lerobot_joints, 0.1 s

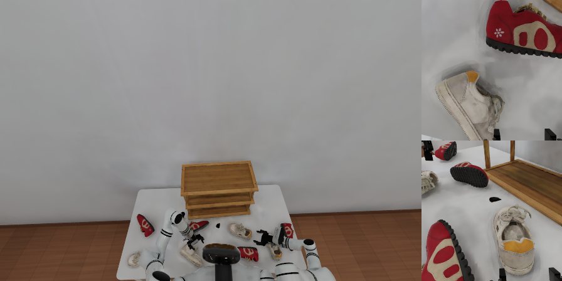R joints 1 89 -101 -47 117 68 -113, 286 -278 55, 40 68 -62, 86 -50 0, 61. L joints -34 -111 94 91 -52 -111 -63, 247 112 125, -17 -31 -94, 45 -87 20, 62. Camera -85 46 1366, 70 -4 -72, -6 -100 -1
{"right_j1.pos": 1.5, "right_j2.pos": 89.2, "right_j3.pos": -100.5, "right_j4.pos": -47.0, "right_j5.pos": 116.8, "right_j6.pos": 68.0, "right_j7.pos": -113.1, "right_grip.pos": 98, "left_j1.pos": -34.0, "left_j2.pos": -110.6, "left_j3.pos": 93.5, "left_j4.pos": 91.0, "left_j5.pos": -52.4, "left_j6.pos": -110.7, "left_j7.pos": -62.9, "left_grip.pos": 99}

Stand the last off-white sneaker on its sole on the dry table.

{"right_j1.pos": 1.5, "right_j2.pos": 89.2, "right_j3.pos": -100.5, "right_j4.pos": -47.0, "right_j5.pos": 116.7, "right_j6.pos": 68.0, "right_j7.pos": -113.1, "right_grip.pos": 99, "left_j1.pos": -31.3, "left_j2.pos": -107.1, "left_j3.pos": 89.4, "left_j4.pos": 83.4, "left_j5.pos": -58.9, "left_j6.pos": -112.0, "left_j7.pos": -71.2, "left_grip.pos": 100}
